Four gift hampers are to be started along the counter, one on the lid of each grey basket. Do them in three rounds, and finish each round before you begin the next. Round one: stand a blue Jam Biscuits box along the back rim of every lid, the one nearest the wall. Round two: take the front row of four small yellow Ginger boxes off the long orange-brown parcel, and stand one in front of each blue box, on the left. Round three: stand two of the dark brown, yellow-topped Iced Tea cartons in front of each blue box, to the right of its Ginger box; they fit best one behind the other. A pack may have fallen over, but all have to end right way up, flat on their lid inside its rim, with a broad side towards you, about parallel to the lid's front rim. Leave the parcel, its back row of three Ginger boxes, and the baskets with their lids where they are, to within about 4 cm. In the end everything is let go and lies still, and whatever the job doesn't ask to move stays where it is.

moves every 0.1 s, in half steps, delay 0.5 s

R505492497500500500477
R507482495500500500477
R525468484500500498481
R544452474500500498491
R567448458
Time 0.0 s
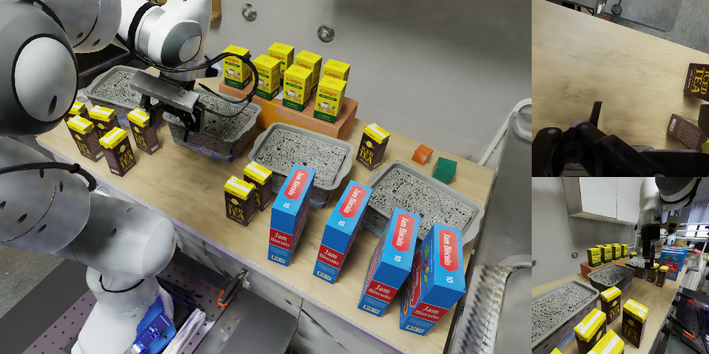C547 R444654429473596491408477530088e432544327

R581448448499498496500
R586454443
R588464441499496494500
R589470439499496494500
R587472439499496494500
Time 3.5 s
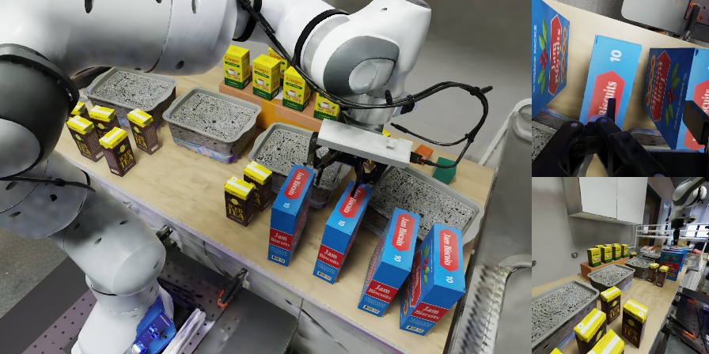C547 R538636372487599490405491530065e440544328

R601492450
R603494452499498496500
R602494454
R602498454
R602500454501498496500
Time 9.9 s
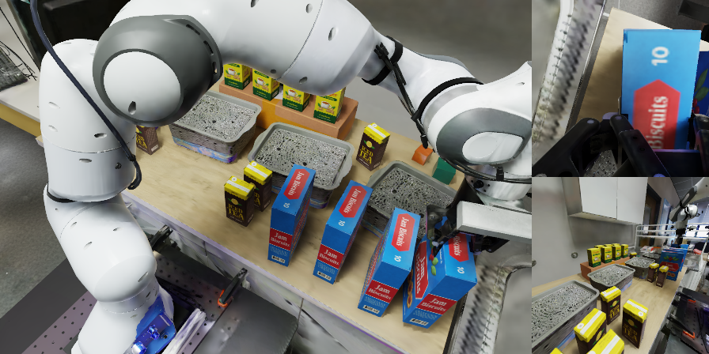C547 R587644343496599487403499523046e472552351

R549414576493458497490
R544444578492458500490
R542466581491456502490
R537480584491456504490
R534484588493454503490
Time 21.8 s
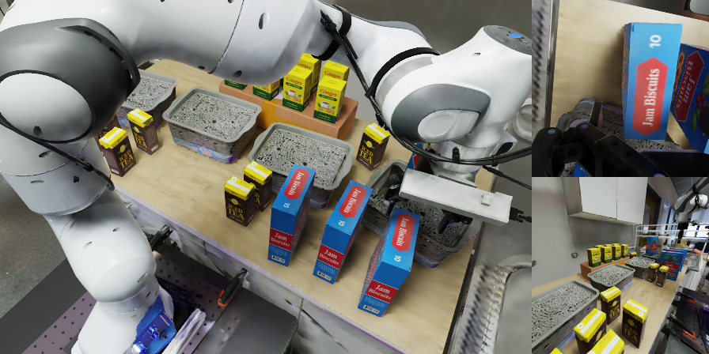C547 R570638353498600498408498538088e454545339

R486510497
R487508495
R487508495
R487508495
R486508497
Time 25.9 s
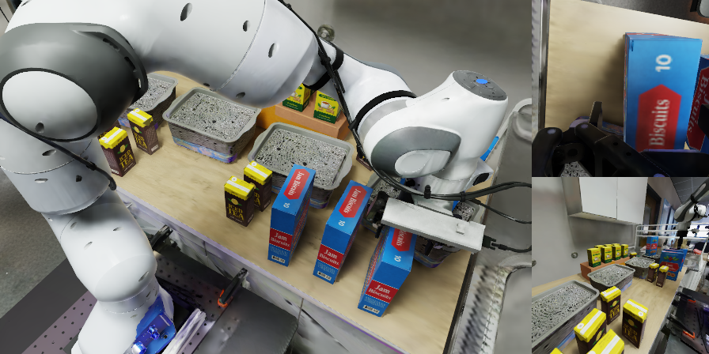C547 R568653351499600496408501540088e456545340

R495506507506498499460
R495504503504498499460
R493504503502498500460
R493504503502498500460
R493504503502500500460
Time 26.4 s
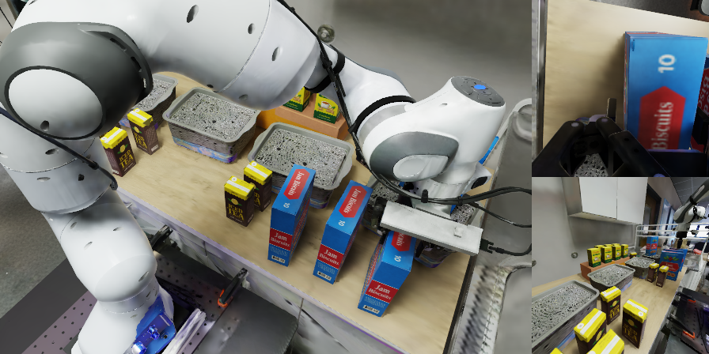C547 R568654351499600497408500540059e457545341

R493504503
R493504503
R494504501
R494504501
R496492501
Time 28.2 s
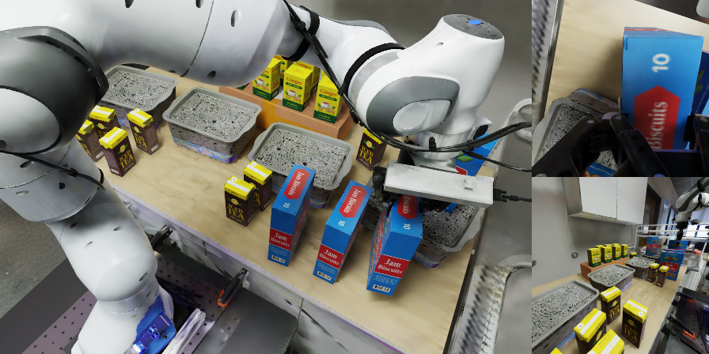C547 R566635357505600496404506527046e447543335

R518436577489462482490
R514444578491460482490
R507448579493458482490
R499452579493458484490
R493456580495458485490
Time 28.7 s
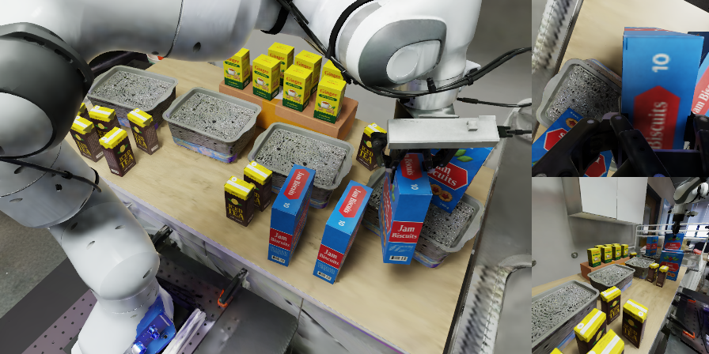C547 R567623369515599494402516511046e444543333

R481460580494460487490
R473464578496462489490
R469466576496464489490
R462468574498468491490
R454468571497472493490
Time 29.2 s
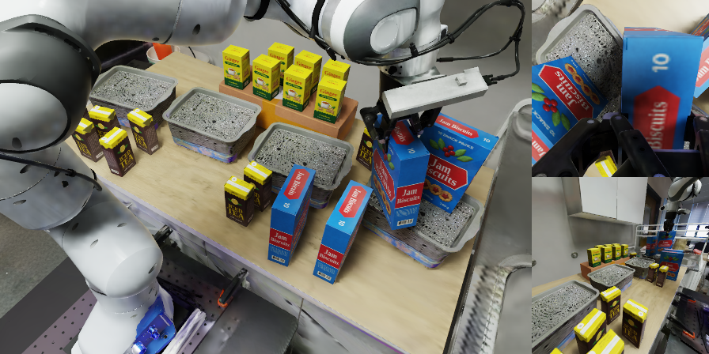C547 R565618386522597498404522484046e443543334

R450470568499476496490
R445470567498478498490
R441472566498480500490
R437474565498482502490
R433474563497482504490
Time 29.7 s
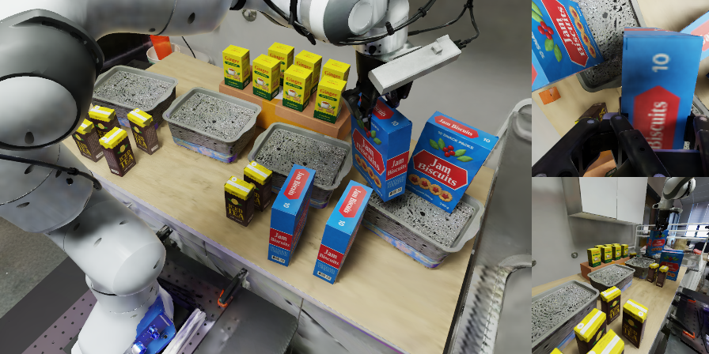C547 R558617402525597502411524462046e442543334

R429474562497484504490
R430474560495484503490
R428474560495484503490
R428474560495486503490
R430474560497486506490
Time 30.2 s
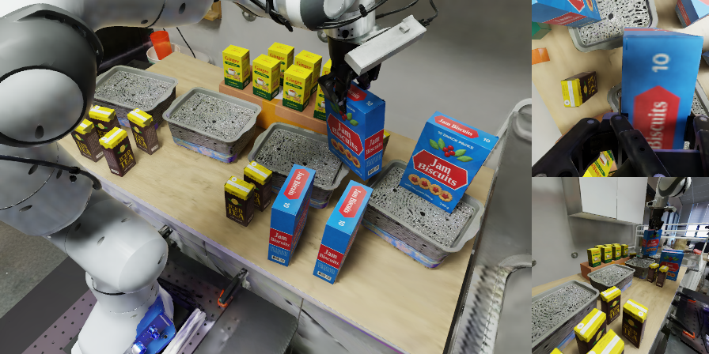C547 R547617416524597505417523449046e441543334

R432472560497488506490
R433472563495488505490
R437472561495488503490
R439472566495488503490
R440472568495488503490
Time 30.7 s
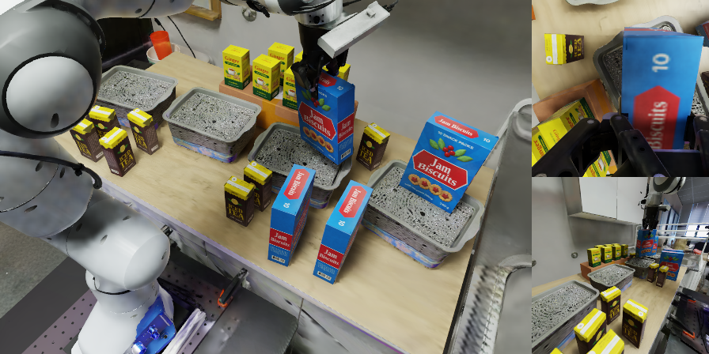C547 R533618428520598505423519439046e440543335

R444472569495490505490
R444474571493490505490
R443474573493488505490
R445474573493488505490
R445474575495488505490
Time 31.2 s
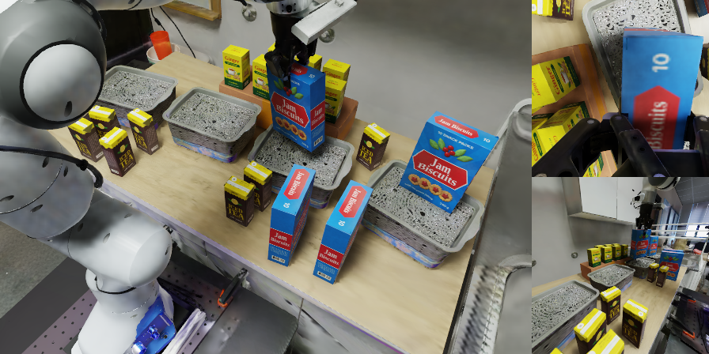C547 R518619439515599506429515431046e439543337

R443476577495488505490
R445476575493488505490
R443476575493488505490
R443476577493488505490
R443478575495488503490
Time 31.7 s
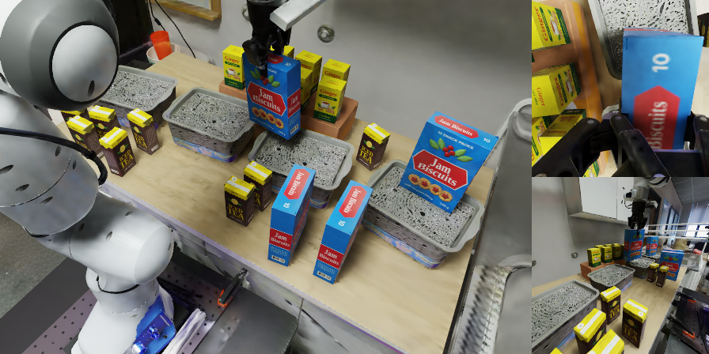C547 R505619450510599505436511424046e440543341

R443480577495488503490
R441482576493486505490
R443482575493488505490
R445486575493488505490
R452490570495490503490
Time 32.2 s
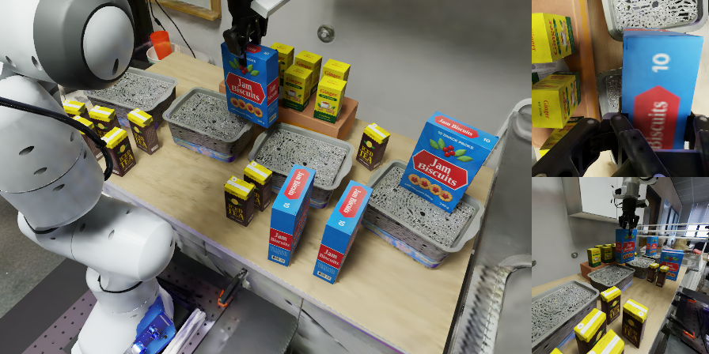C547 R492620462506600504443507418046e441543349

R459492564495490503490
R467492555496492501490
R478488543496494501490
R485488536
R490488529
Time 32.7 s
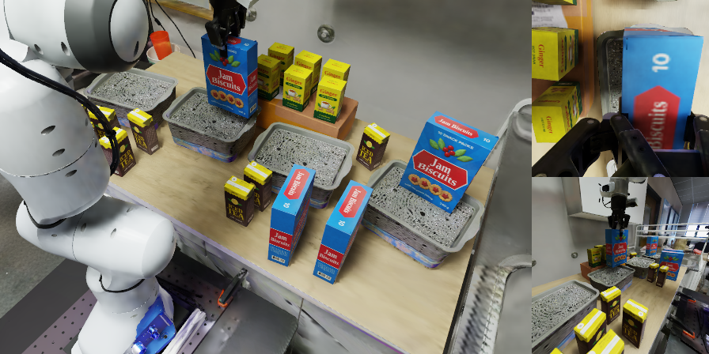C547 R479621474502600503451503413046e442545357

R493490525
R494490523498500500490
R494490523
R493490525498500500490
R495490526
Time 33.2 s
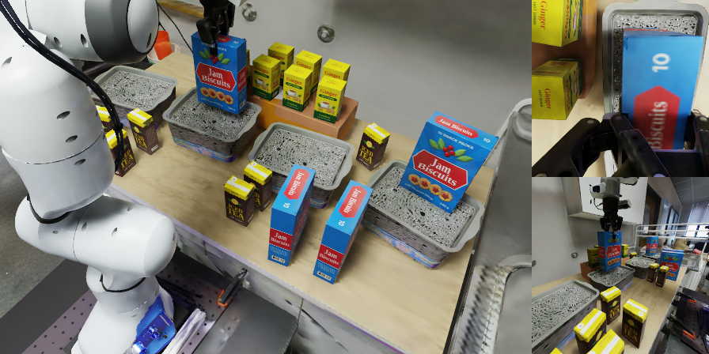C547 R472624481500600502455501411046e443546363

R497488524
R500484522
R502480521
R505476519
R505476519
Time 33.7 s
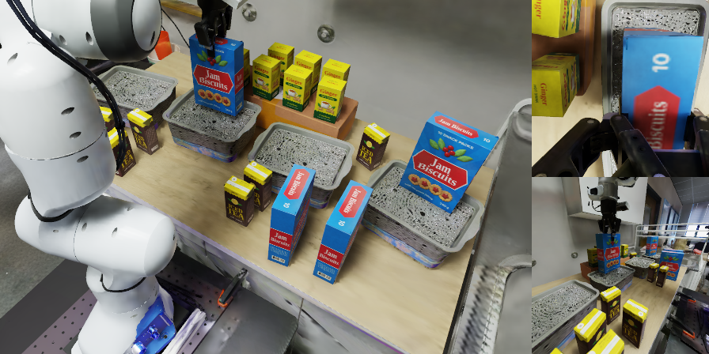C547 R470627482499600500456500410046e443547365

R505476517
R503480515
R502486509
R502492502
hold
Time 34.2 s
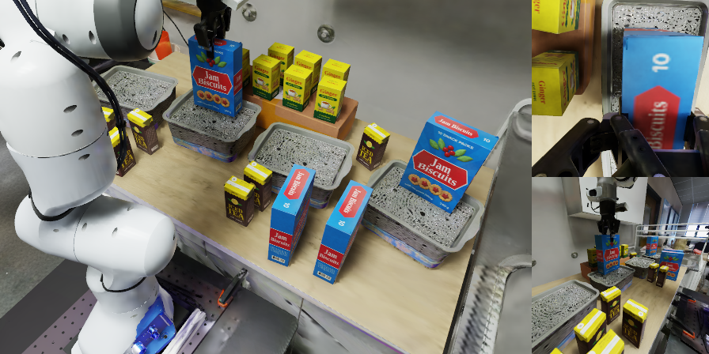C547 R470628483499600500457499410046e443548366

R503500496
R505502497
R505502497
R505500497
R503500496
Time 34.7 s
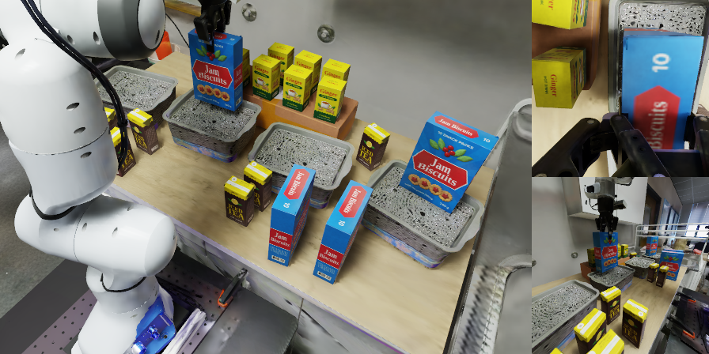C547 R470625485499600500457500410046e444548368

hold
hold
hold
hold
hold
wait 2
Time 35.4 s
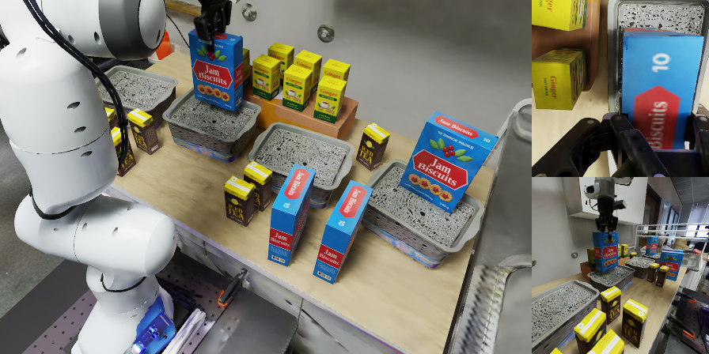C547 R470625485499600500456500410046e444548368

R500510500
R501516504
R501522506502500498490
R503522507
R502524509
R502524509
R500526508
R500526510
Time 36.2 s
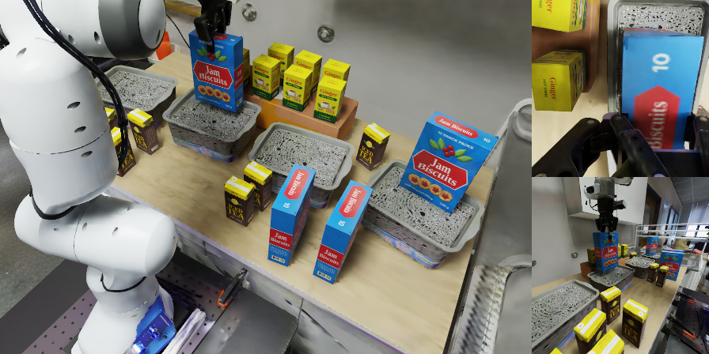C547 R470625485500600499456499410046e444548368

R500522510
R502516511
R502510509
R502508509
R502508509
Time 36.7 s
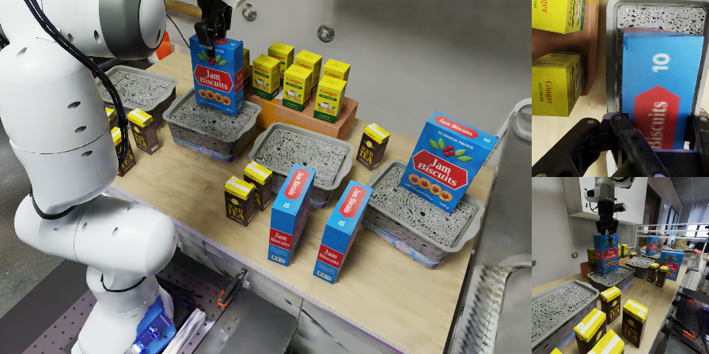C547 R470629485500600499456499410046e444548368

R502508509
R501506506
R501504504
hold
hold
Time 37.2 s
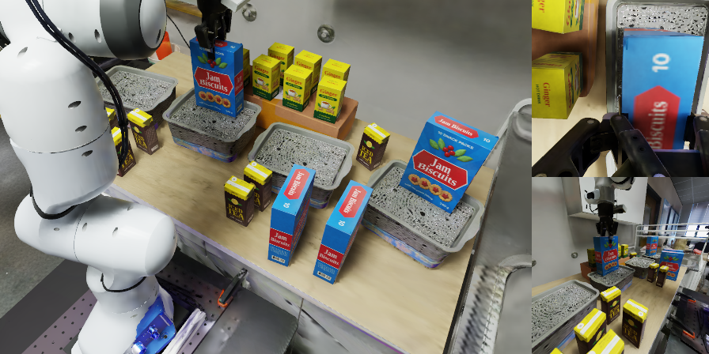C547 R470630485500600499456500410046e444548369

hold
hold
R500500500500500500528
R500500500500500502528
R500500500500500500528
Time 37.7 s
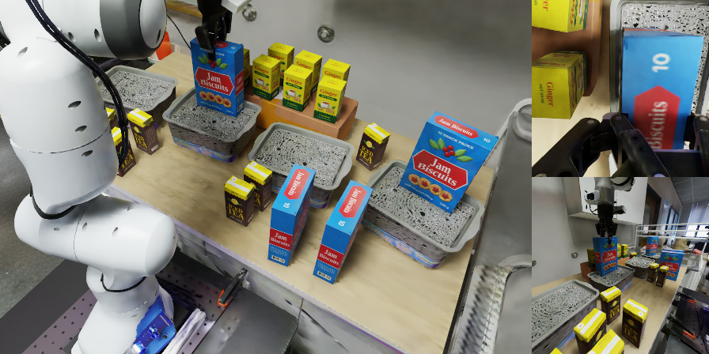C547 R470631486501600501456501410046e444548369

R500500500500500502520
R500500498500500502511
hold
hold
hold
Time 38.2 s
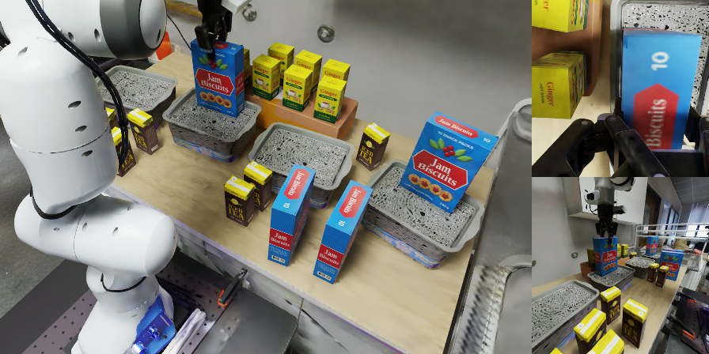C547 R470631486501600501456501410058e444548369

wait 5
R498488500
R496476499
R501452494500502502500
R504432491
R515424474500510500500
R526422462502516500500
R537442442502526500515
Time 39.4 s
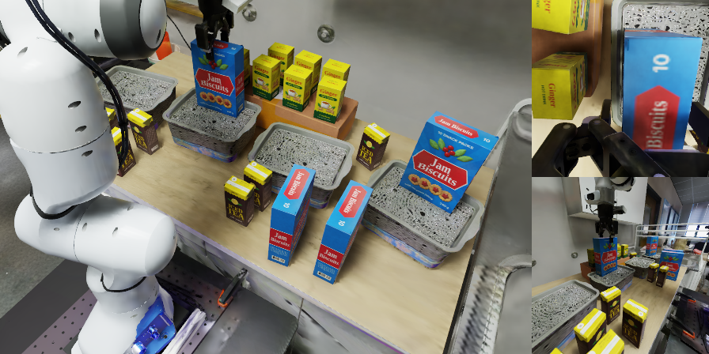C547 R471630486501600501456501410073e444548368

R544460427500532500515
R546476417500534502512
R543494411500534502500
R542506406500534502500
R538512405500534502500
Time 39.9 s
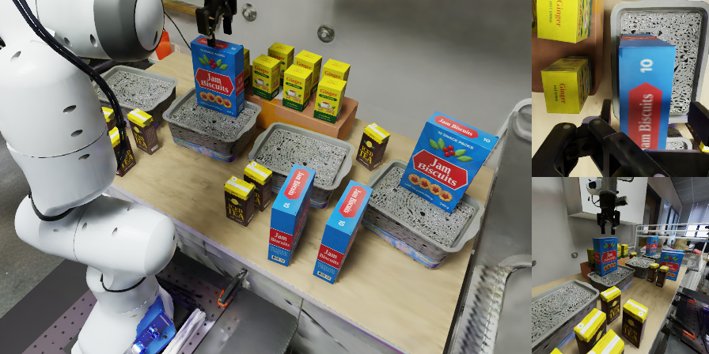C547 R474619483501600502452502412075e444547365

R538516405500536502500
R540516406502536500500
R540518410502536500500
R541518410502536498500
R543520412502536498500
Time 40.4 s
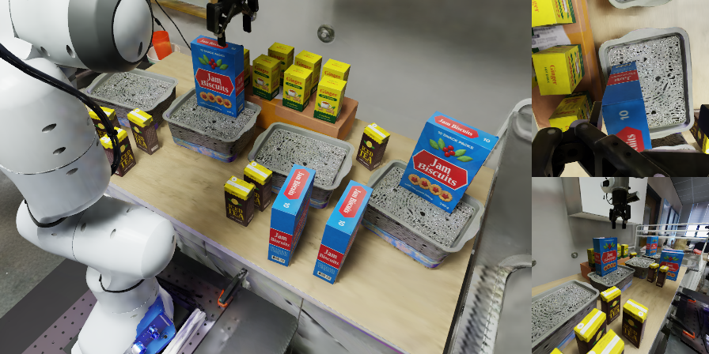C547 R485614470501600501436502423088e443545356

R545520415503534496500
R547520413503534496500
R547520413503534494500
R549520414503534494500
R549520412501534494500
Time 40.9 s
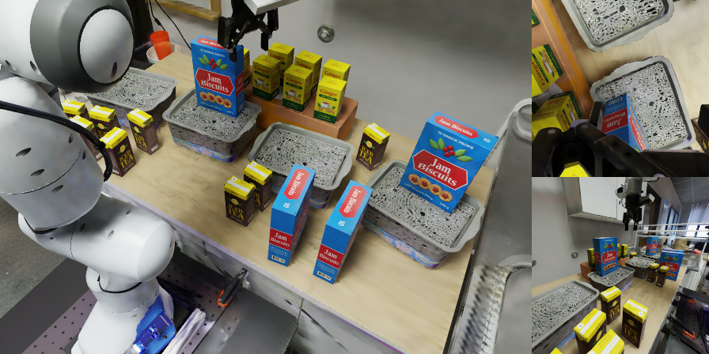C547 R494616454499600500421499439088e441543346

R552520410501534492500
R551520412500534492500
R551520414500534492500
R551520414499534494500
R553520414499534494500
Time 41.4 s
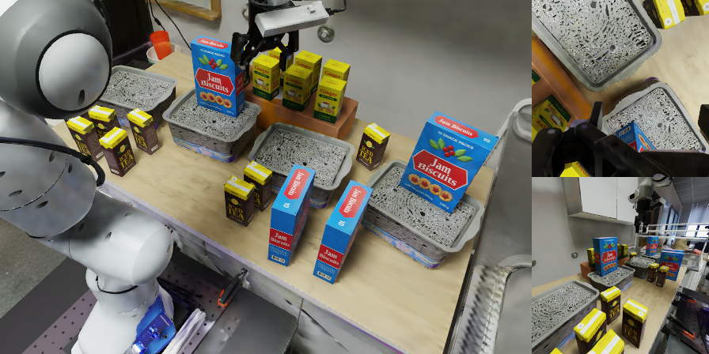C547 R503619439498600501410498457088e439543338

R553520414499534494500
R555520415500534492500
R553518416500534492500
R553518414500534492500
R553518414499534494500
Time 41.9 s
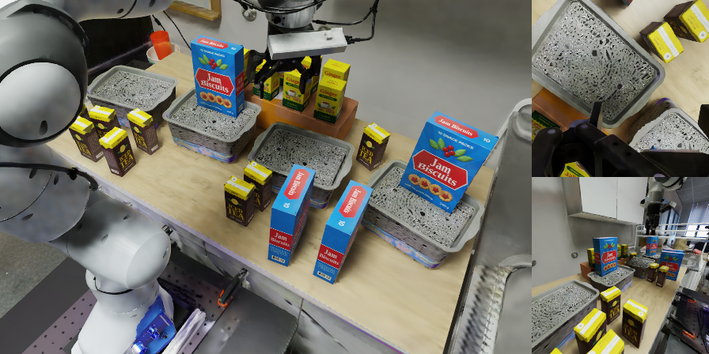C547 R512622423497600501403498477088e437543331

R553518416497534493500
R553520416497534493500
R554520417497534493500
R554522417497534493500
R554522417497534493500
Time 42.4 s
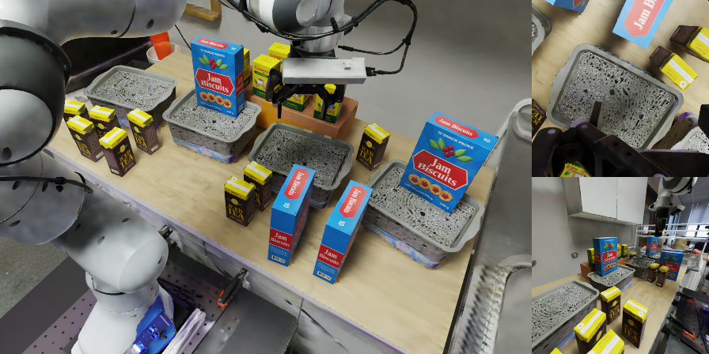C547 R522624408497600501400497498088e435543328

R554524417497534493500
R554524419497532493500
R554532421495532495500
R550536428495528495500
R546538438495526495500
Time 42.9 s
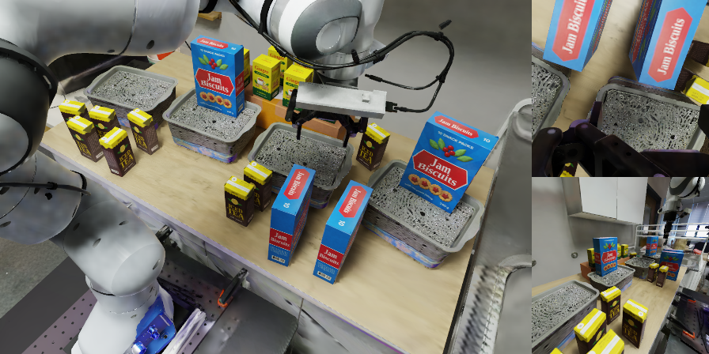C547 R532627393497600501402497520088e434544326

R542536449495522495500
R533528464493516495500
R525530474493510495500
R519530483493508495500
R517532485495506495500
